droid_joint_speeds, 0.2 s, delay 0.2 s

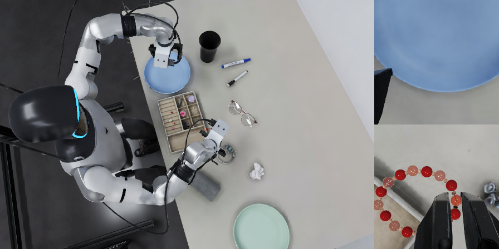R joints -62 -30 39 20 41 69 16, 396 -70 58, 45 31 -84, 65 -76 7, 9. L joints -94 77 -100 22 -16 -20 -81, 290 268 113, -1 1 -100, -91 41 1, 83. Camera 241 -213 913, 7 25 -97, 97 -26 0

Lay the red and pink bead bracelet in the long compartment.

[-0.14, -0.43, 0.60, -0.39, -0.34, -0.87, 0.97, 1.00, 0.00, 0.00, 0.00, 0.00, 0.00, 0.00, 0.00, 0.00]
